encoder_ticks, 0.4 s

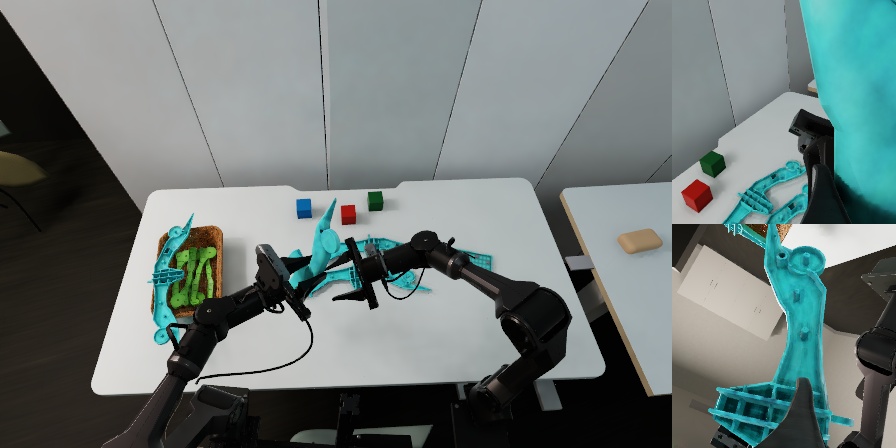R joints 29 94 -62 79 60 38, 227 47 297, -13 93 -34, -83 -29 -47, 62. L joints -20 51 -37 -86 39 94, 217 84 391, 51 -84 -20, -86 -52 -3, 40. Camera -147 49 1095, 56 -2 -83, -6 -100 -2
2373,3115,1340,2947,2728,2484,62,1825,2631,1624,1071,2486,3120,40

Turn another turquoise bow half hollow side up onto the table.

2392,3147,1319,2991,2733,2503,62,1786,2602,1654,1017,2466,3181,0
